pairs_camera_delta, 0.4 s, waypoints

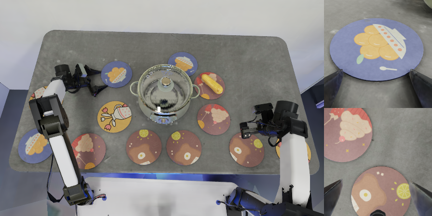R 363 79 845, -10 7 99, 98 -15 11, 87. L -303 -145 1067, 78 -21 59, 47 82 -33, 88. Camera 944, 3 -39 -92

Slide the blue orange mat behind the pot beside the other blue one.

R: position x=+0 y=+0 z=+0 rotation rx=+0.0 ry=+0.0 rz=-0.1 grip=+1 | L: position x=+43 y=-17 z=+9 rotation rx=+0.1 ry=+0.7 rz=-0.3
